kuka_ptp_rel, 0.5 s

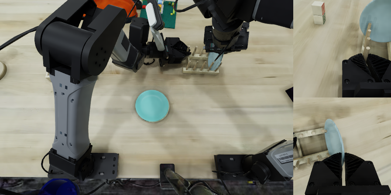R joints 27 98 76 -60 30 34, 345 -177 118, 33 -39 -86, -21 -92 34, 4. L joints -23 132 60 49 56 18, 398 -87 41, 16 -96 -21, -99 -17 3, 7. Camera 22 57 530, 36 1 -93, 1 -100 -1

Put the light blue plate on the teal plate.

R: PTP_REL {A1 0.28, A2 -1.75, A3 10.32, A4 -12.09, A5 -0.07, A6 0.30}
R: GRIP(0.0)
L: GRIP(0.0)
